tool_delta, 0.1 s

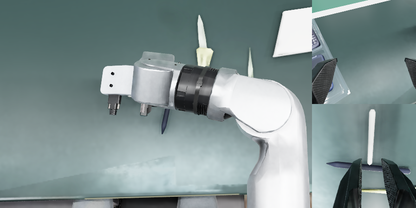R 15 665 110, 1 100 -1, 11 1 99, 22. L -285 527 12, 29 59 76, 94 -2 -35, 82. Camera 707, 3 99 14, 100 -3 0

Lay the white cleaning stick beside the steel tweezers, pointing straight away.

R500501502500500500499 L500500500500500500500
